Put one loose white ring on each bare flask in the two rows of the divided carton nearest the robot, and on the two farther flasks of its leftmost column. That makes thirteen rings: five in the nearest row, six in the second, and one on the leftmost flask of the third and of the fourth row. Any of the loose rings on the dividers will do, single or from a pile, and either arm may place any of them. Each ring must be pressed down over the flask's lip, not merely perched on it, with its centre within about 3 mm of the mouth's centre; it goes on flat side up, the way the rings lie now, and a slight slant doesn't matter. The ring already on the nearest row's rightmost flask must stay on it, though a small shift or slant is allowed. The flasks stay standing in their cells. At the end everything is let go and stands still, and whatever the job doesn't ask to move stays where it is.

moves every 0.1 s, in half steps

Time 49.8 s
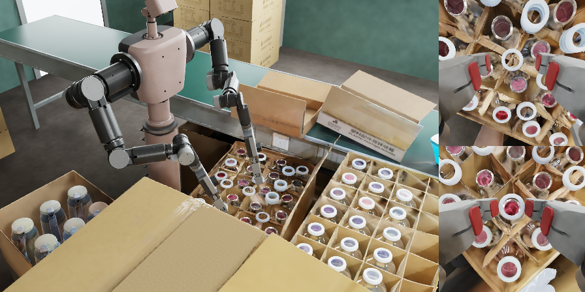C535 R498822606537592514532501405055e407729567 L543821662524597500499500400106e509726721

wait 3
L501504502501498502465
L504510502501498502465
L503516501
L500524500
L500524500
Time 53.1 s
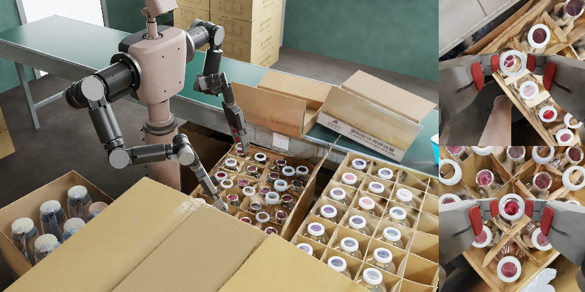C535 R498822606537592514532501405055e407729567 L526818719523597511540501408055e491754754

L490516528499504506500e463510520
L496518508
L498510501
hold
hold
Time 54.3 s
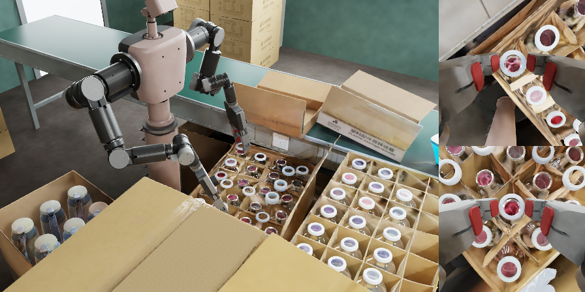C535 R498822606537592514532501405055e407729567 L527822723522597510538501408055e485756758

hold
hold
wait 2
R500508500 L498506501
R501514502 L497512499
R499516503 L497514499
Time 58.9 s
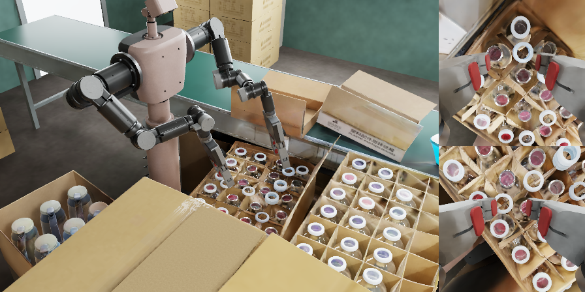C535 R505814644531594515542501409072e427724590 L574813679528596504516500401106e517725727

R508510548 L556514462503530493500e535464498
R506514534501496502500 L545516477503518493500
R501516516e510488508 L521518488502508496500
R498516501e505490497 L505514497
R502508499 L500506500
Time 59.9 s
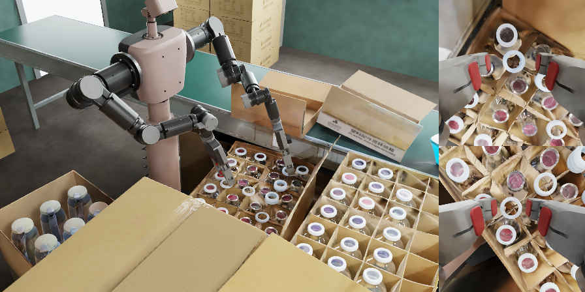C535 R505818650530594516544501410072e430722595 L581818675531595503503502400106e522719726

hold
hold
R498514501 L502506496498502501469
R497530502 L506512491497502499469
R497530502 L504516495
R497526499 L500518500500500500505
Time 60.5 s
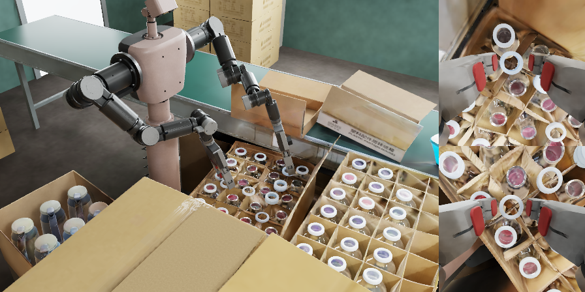C535 R505823650530594516543501410072e429724596 L582820674532595501503500400076e522719727

R499518498 L500520500
R500512500 L501520502
R500506500500500500483 L500514500
R498502501500500500483 L500512500
L500506500500500500483
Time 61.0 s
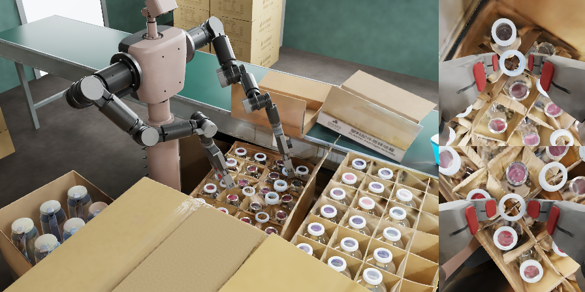C535 R505825650530594516543501410053e429725596 L582824674532595501503501400069e522719726

L498502501500500500484
R500498500 L500500500500500500505e511494502
R500496500 Le511490502
R500488500 L504498502
R500480500
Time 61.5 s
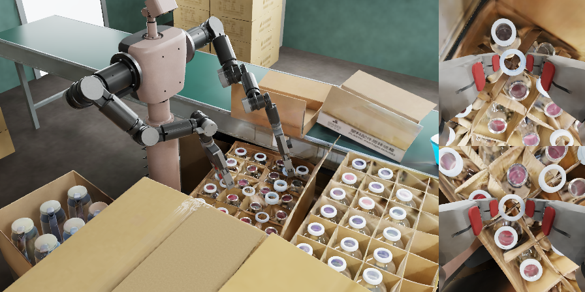C535 R505824650530594516544501410054e429724596 L582824674532595501503501400059e523719727

R503472501 L502498503
R502468499 L504494507
R503476493 L503486505
R504486485499502498500 L500480500
R508490476498504501500 L499474498
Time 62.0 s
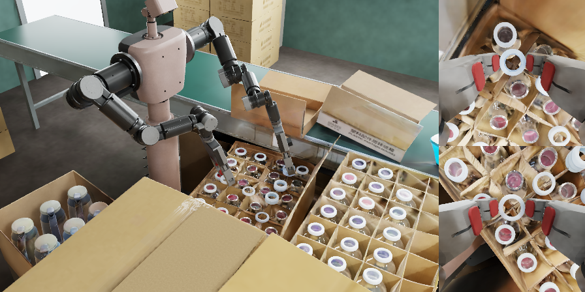C535 R506818649530594515543501410054e430722594 L582822674532595501503501400059e524719728

R509492470500506500500 L499470498
R510494469500506500500 L472482502500496500500
R510498464500506500500 L445494511500490500500
R511500463 L415502514500488500500
R509504463500506500500 L396504515501486502500
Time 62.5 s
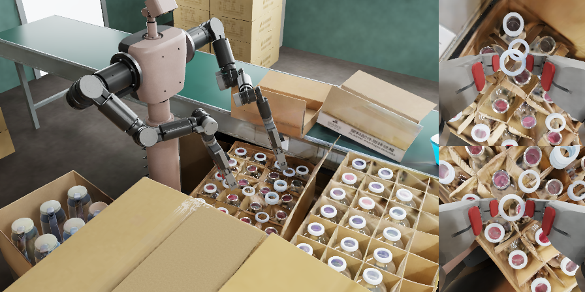C535 R508817640531594514539501408054e429721591 L573817677532595504511501401059e521726730

R510506464500508500500 L386506517501484502500
R511508466 L380504516498484501500
R509510470498504501500 L389508515498486501500
R508512476498506501500 L402510513501488502500
R505512487 L424510508501492502500
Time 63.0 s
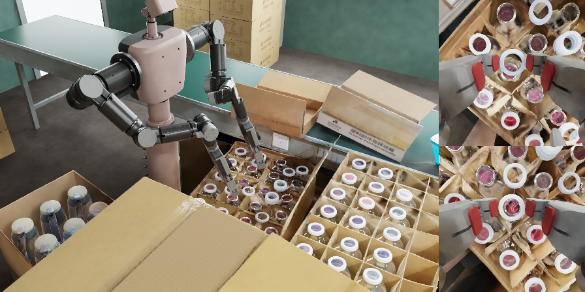C535 R511820631531594511533500406054e429721588 L543818682531595509527501404060e506737730

R504512492500502500500 L441508506501496502500
R503514498 L469512504
R501516502 L490518500
R500510500 L497510499
R500502500e502494492 L497502499
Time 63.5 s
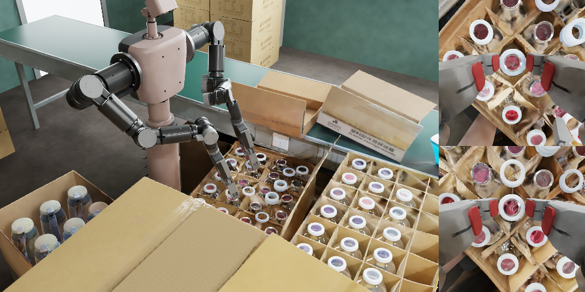C535 R512823631532594511533500405054e429721589 L537820682530595510529501404060e502739730

Re503492493 L496502498
L494502499
L494502499
L496502498
hold
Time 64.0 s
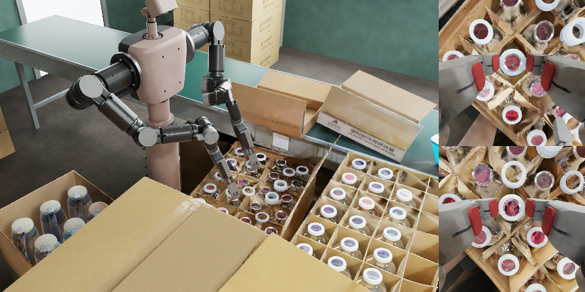C535 R512823631532594511533500406054e429721589 L537820682530595510528501404060e502739730

hold
hold
L501496502494500509500
L504492502490500517500
L507500503494498509500
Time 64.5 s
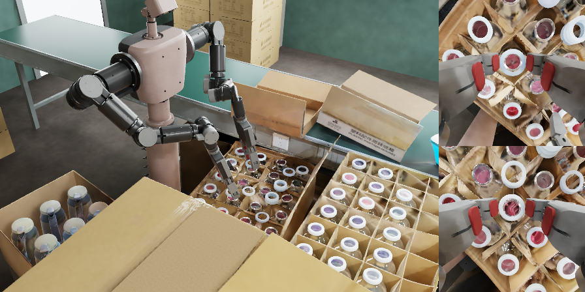C535 R512823631532594511533500406054e429721589 L538820682524597505529498404060e505740733

L503508501
L500506500
hold
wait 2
R500508500 L500508500
R500514500 L500514500
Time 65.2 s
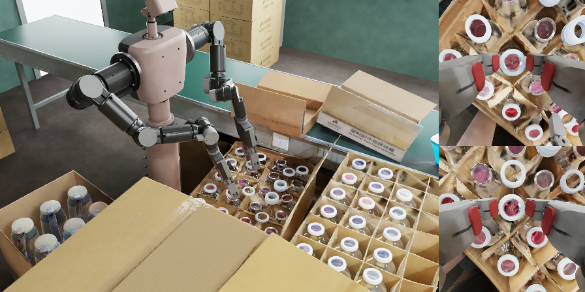C535 R512824631532594511532500405054e429721589 L538822682523597505529498404060e505740734

R501516502 L498516501
R501516502 L498516501
R500516500 L498516501
R500516500 L501516502
R499514503 L500514500
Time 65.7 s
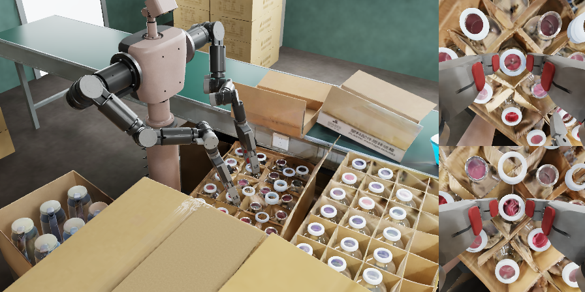C535 R512828631532594511532500405054e429722590 L538826682523597505529498404060e505741735

R498514501 L500514500
R500512500 L500512500
R500512500 L499510503
R498510501 L500508500
R501506502 L500506500
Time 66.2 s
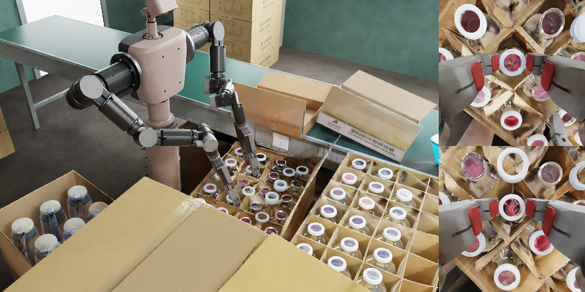C535 R513830631532594511532500405054e429722591 L538828682524597505529498404059e504741735

R500504500 L498504501
R500500500 L500500500
L500500500
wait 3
L500498500
R500498500 L498496501
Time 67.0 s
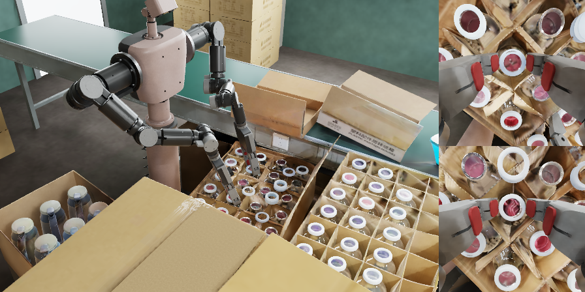C535 R513831631532594511532500405054e429722592 L538828682524597505529498404059e504741735

R500498500500500500519 L498496501500500500514
R500498500500500500519 L500496500500500500514
R500488500500500500506 L500488500
R500478500 L499480498
R500470500 L499470498
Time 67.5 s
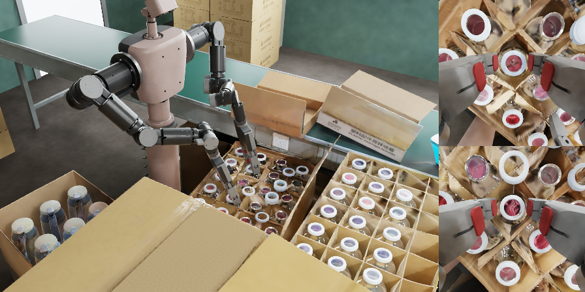C535 R512828631531594511533500405072e429722591 L538825683524597506529499404071e505741735

R502464499 L501462497
R507464500501498494500 L524464493501504494500
R511468502503498491500 L545466489503508491500
R522470504507498488500 L574472484503510486513
R534468508507498486500 L596478478503510483512
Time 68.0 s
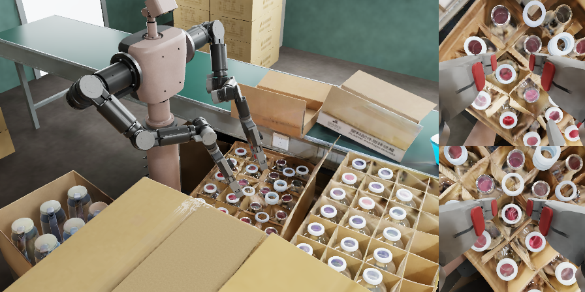C535 R516819632538591515534501406072e427722586 L550817679531595506523498403082e509736731

R544474511506496484500 L609486479507512481515
R551482514508496483500 L615492478507514478512
R548492514507498486500 L606496482507512481515
R539500512505498487500 L591500484504510485511
R528504510505498489500 L570506489504506488500e500484486
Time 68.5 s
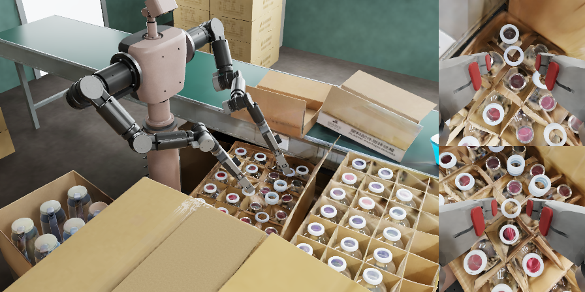C535 R528815636550584521537501407072e425725585 L575816674546589506513500401106e516728728

R521508505504498492500 L549510494503504491500e493488486
R509514503 L519514497
R501516502 L504516499
R500508500 L500510500
hold
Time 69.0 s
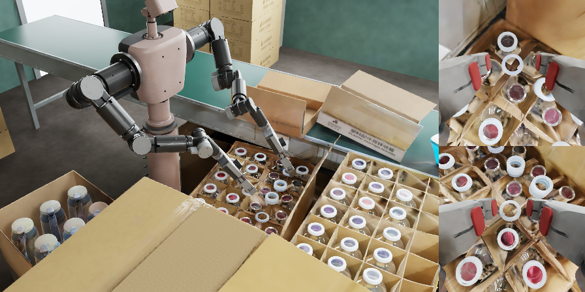C535 R530818636553582523538502407072e424727586 L582819674550586507511501401106e515727726

hold
hold
R501506504 L500504500500502500465
R500512507499502503500 L502510499500502500465
R499516506 L501516502
R501516502 L500520500
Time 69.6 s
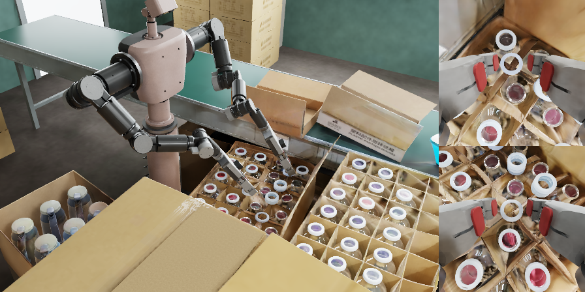C535 R531821637552582522537502407072e425727588 L582821674550586506510501400072e515727726

R500518500 L500524500
R498520501 L500522500
R498516501 L498516501
R500512500e504494499 L498512501
R500508500500500500483e505492497 L500508500501500502485e492496491
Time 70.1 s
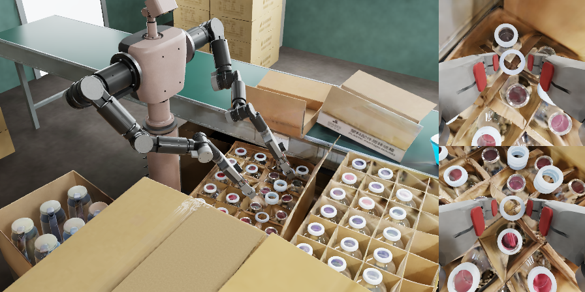C535 R530825638552582523537502407065e425727589 L582826674550586506510501401066e514727725

R499502498500500500483 L500502500500500500483e492496491
hold
hold
L500498500
R500496500 L500496500
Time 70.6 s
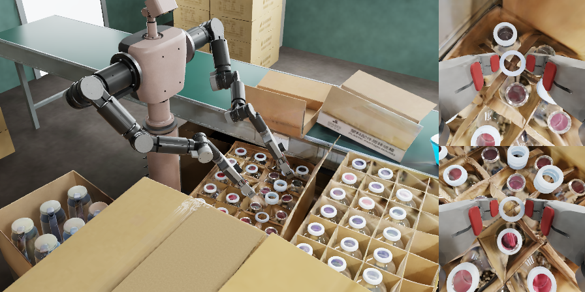C535 R530825637552582523537502407055e425727589 L581826673550586506510501400054e513727725

R500486500 L500488500500500500505
R500480500 L500480500
R502472499 L502472499
R502466499 L502466499
R495476513499498498500 L492474517500492500500
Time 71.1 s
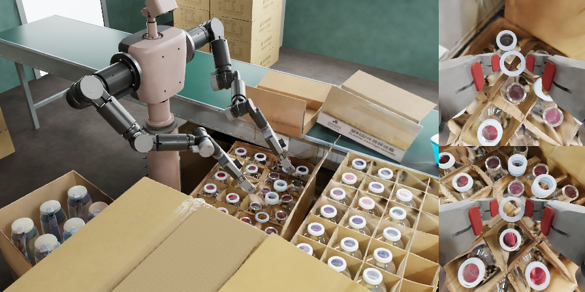C535 R530818638552582523537502407055e425725587 L581819674550586507511501401055e514727726

R487490528499496498500 L485484534500482500500
R479498543500492500500 L478492549500474500500
R474498554500492500500 L473496564500470500500
R475502553500494500500 L474500561500470500500
R479504551500492500500 L477504559500472500500
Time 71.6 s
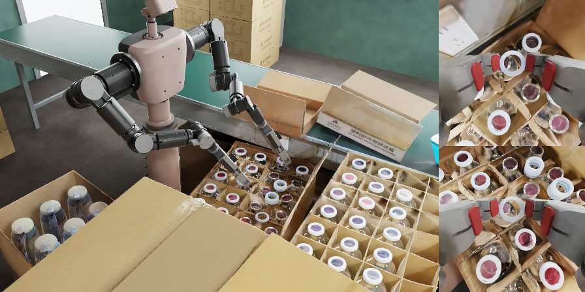C535 R524818650551582525543501410055e425727589 L576817690547586520536501407055e512731728

R485506539500494500500e496518522 L483506546500480500500
R490510528e495516521 L488508532501484502500
R497512517 L497512517501492502500e511498505
R504514507 L504514507e511502509
R504508502 L504508502
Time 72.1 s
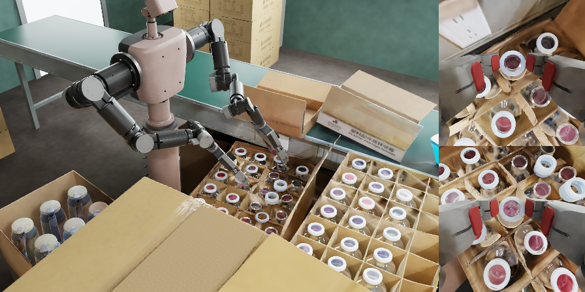C535 R523821655550582526545501410055e424730592 L573820695544587524545502411055e512732729

hold
hold
hold
R504506502 L505504504
R506514506 L509512506
R503510505 L505508504
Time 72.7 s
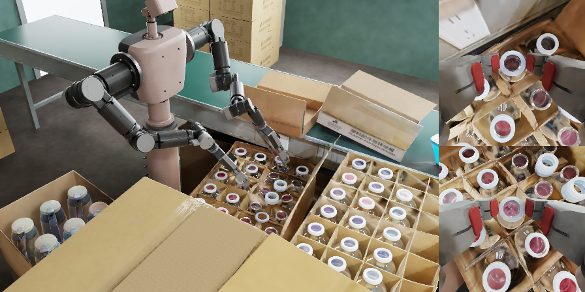C535 R524822656550582526545502410055e425729594 L575822695544586524544502410055e513732729

R504508507 L505508504
R507512507 L508512504
R503508505 L505508504
R502510503 L502508503
R505514504 L503514501
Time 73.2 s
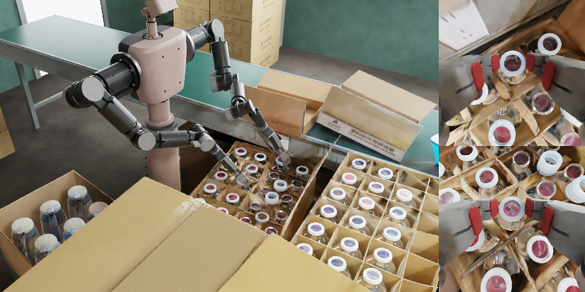C535 R525825657550582526545501410055e426729596 L576824696545586524544502410055e513732730

R502514503e508490504 L501514502
R500514500e507492500 L500512500
R501512497 L500510500
R500510500 L500508500
R500508500 L500508500
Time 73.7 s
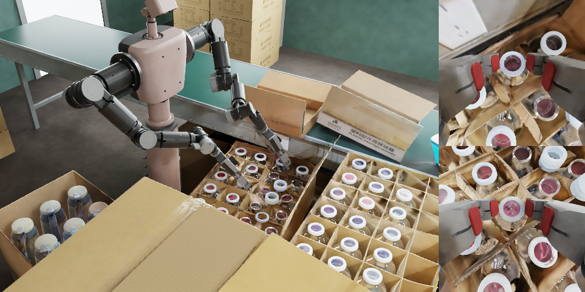C535 R526828657550582526545501410055e427728597 L577827697545586524545502411055e513732730

R498506501 L500506500
R498504501 L498504501
hold
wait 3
R500500500 L500500500
R500498500 L500498500
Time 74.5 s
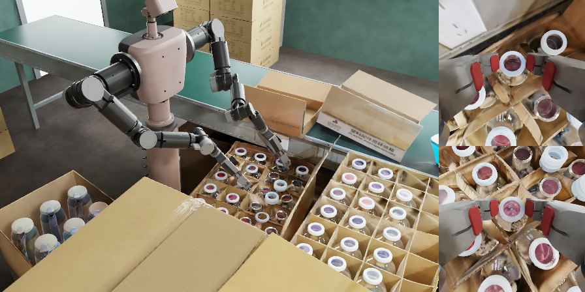C535 R526829658551582527545502411054e427728598 L577828697545586524545502410055e513732729

R500496500500498500519 L500496500500500500519
R500496500500498500519 L500498500500500500519
R500488500500500500505 L500488500500500500505
R500480500 L500478500
R502470499 L499470498
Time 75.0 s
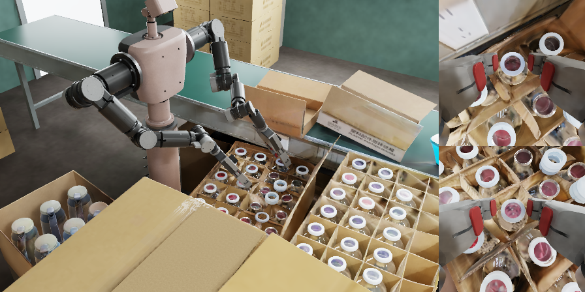C535 R525826658550582527545502411072e427728597 L576825697545586524545502411071e513732730

R502462499 L500464500
R497458495500494500535 L486454497493492507537
R492454491500490500535 L472444497489486512536
R477450477500488500511 L441444494488486515511
R463446467500484500500 L415448492488486515500e494504499
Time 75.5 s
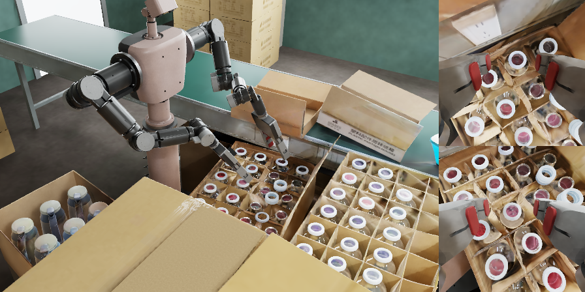C535 R521813655547582531553502415106e425726588 L567811697534591522554501416106e513732730

R452456458500486500500e459522450 L399460493490486514500e484510498
R447462454500488500500e451532456 L396464493491490511500
R444468453500490500500 L391472492491492511500
R443472452500490500500 L385478491492492510500
R449480457500492500500 L402482491494494509500
